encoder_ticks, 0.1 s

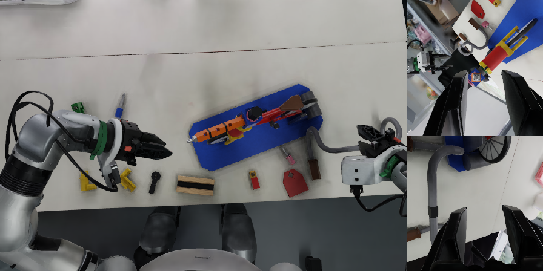R joints -111 -113 107 10 10 -35 48, 282 -310 189, 56 17 -81, 75 31 58, 32. L joints -121 77 -96 9 65 -71 46, 243 76 240, -6 -79 -60, 57 47 -68, 28. Camera 176 -7 862, 15 2 -99, 3 -100 -1
787,759,3271,2164,2163,1651,2595,32,677,2923,955,2147,2782,1238,2572,28

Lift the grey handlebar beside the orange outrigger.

835,768,3334,2211,2199,1593,2525,32,677,2922,955,2146,2782,1238,2571,28
